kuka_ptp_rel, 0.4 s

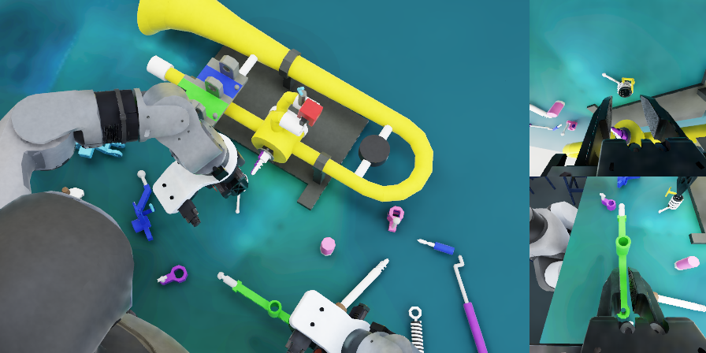R joints 18 -56 -6 -23 13 7 68, 150 -159 55, 13 70 -70, 99 -17 1, 10. L joints -90 28 -84 25 53 -56 -39, 304 7 45, 20 -15 -97, 54 84 -2, 38. Camera 6 -175 949, 33 14 -93, 40 -92 0

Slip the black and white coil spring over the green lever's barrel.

R: GRIP(0.0)
L: PTP_REL {A1 2.09, A2 -4.78, A3 -2.53, A4 7.22, A5 6.54, A6 1.81, A7 7.29}
L: GRIP(36.3)
